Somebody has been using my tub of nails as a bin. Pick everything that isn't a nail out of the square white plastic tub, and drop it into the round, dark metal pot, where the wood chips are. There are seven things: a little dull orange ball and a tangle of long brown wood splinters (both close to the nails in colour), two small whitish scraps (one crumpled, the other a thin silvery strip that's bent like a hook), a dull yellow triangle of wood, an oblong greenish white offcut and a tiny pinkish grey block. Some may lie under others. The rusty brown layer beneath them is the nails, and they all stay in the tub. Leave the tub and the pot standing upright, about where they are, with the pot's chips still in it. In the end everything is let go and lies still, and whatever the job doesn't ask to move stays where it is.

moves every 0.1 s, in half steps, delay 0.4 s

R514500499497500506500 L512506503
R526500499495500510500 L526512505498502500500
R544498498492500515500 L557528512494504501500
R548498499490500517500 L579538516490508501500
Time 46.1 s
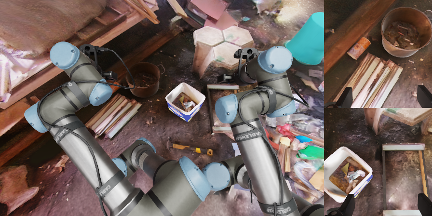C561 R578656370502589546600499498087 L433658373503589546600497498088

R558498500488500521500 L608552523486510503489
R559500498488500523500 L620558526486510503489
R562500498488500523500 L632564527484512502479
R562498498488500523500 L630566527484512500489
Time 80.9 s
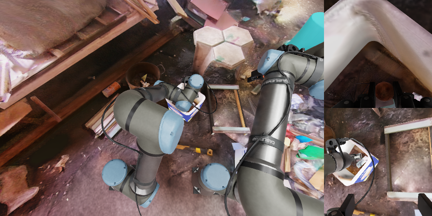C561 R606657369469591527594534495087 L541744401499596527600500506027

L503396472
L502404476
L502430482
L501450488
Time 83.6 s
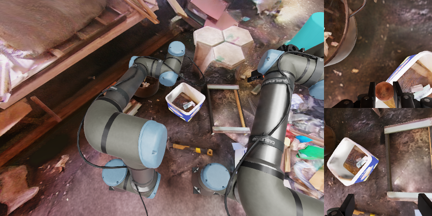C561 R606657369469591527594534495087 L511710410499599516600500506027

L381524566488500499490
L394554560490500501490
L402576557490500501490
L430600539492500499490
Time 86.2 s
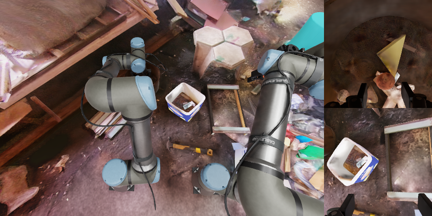C561 R606657369469591527594534495087 L464738437500600500600500506050

L559388470506484501500
L585396454506482499500
L596412449506480499500
L611442439506480499500
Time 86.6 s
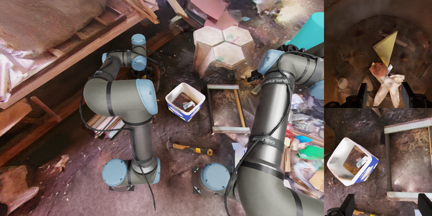C561 R606657369469591527594534495087 L468729435499600501599501510050

L615462433506480501500
L620482428506480501495
L620488430506478499495
L622494430506478499493
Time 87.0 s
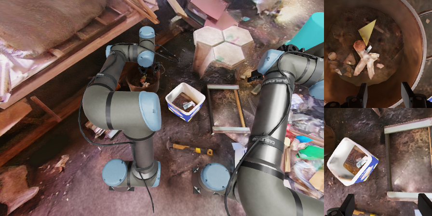C561 R606657369469591527594534495087 L482712426499600504598500522050

L621496432506480499500
L622502430506482499500
L621508432506482499500
L610536441506484499500
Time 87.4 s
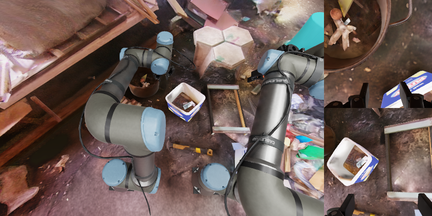C561 R606657369469591527594534495087 L504709413499600507594499535045

L601560450506486499500
L570586467504490498500
L550588483502492500500
L522582496
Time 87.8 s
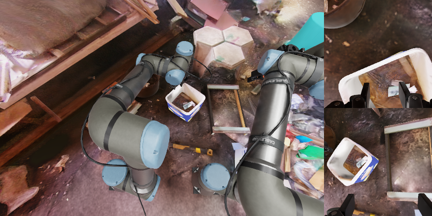C561 R606657369469591527594534495087 L526711401499599510589497545043

L514570501
L504546502
L504532504
L502512502
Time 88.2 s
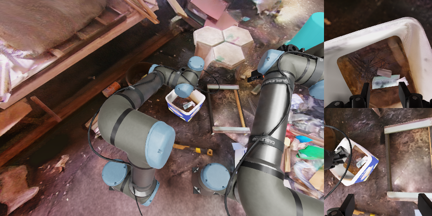C561 R606657369469591527594534495087 L538725395498599512586495551043

L502504500
hold
hold
L502506502
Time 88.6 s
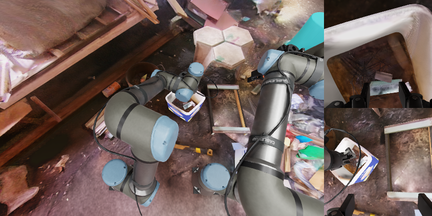C561 R606657369469591527594534495087 L539734396498599512586496551043

L502516502
L502532504
L499542506
L499544506
L499542506
L500536504
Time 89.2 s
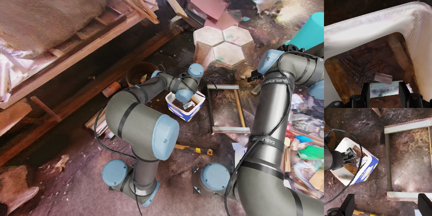C561 R606657369469591527594534495087 L539736396498599512586496551043

L499532506
L500524504
L500520504
L500514502
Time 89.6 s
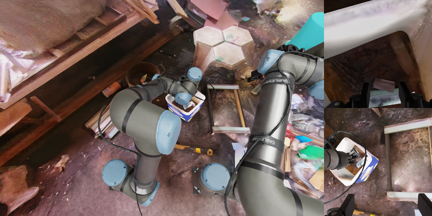C561 R606657369469591527594534495087 L539744397498599512586496551043

L500510502
L500504502500500500491
L500502502500500500491
L500500502500500500460
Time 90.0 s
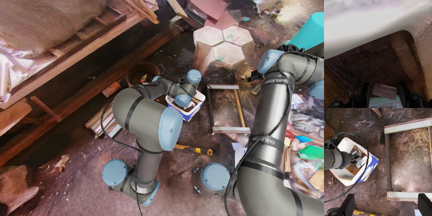C561 R606657369469591527594534495087 L539748397498599512586496551043

L502500502500500498465
L502500502500500498465
L502498502500500500466
L500492498
